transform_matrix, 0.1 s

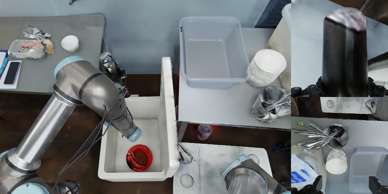R 371 -463 1218, 48 -2 -87, 2 100 -1, 88. L 695 259 725, 89 24 -39, -32 93 -16, 77. Camera 6 -1 1728, 46 6 -89, 3 -100 -5
right matrix: -0.875 0.021 0.484 0.371 0.014 1.000 -0.019 -0.463 -0.484 -0.010 -0.875 1.218; gripper: 0.088
left matrix: -0.324 -0.322 0.889 0.695 -0.265 0.934 0.241 0.259 -0.908 -0.158 -0.388 0.725; gripper: 0.077

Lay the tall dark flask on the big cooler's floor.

left matrix: -0.425 -0.321 0.846 0.653 -0.364 0.917 0.165 0.224 -0.829 -0.238 -0.507 0.617; gripper: 0.038
